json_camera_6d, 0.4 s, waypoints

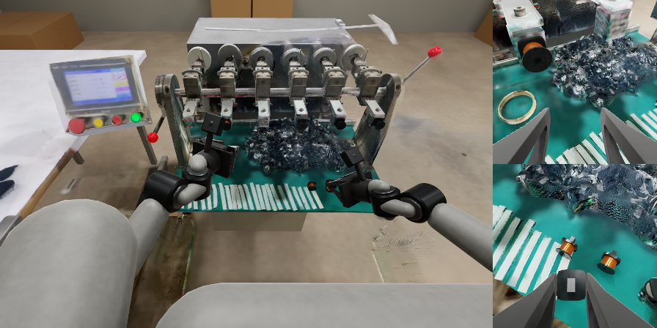R 253 59 703, -38 -6 92, 88 -34 34, 24. L -46 -43 641, 41 -37 83, 90 31 -31, 44. Base. Camera 629, 0 -70 -71
{"right": {"position": [0.253, 0.059, 0.703], "rotation": [-0.293, -0.938, -0.184, 0.876, -0.340, 0.341], "gripper": 0.024}, "left": {"position": [-0.046, -0.043, 0.641], "rotation": [0.144, -0.875, -0.463, 0.900, 0.310, -0.306], "gripper": 0.044}, "base": [0.000, 0.000, 0.000]}

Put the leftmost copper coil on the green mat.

{"right": {"position": [0.279, 0.066, 0.716], "rotation": [-0.219, -0.976, -0.015, 0.953, -0.218, 0.212], "gripper": 0.018}, "left": {"position": [-0.055, -0.058, 0.636], "rotation": [0.093, -0.932, -0.351, 0.980, 0.149, -0.135], "gripper": 0.044}, "base": [0.000, 0.000, 0.000]}
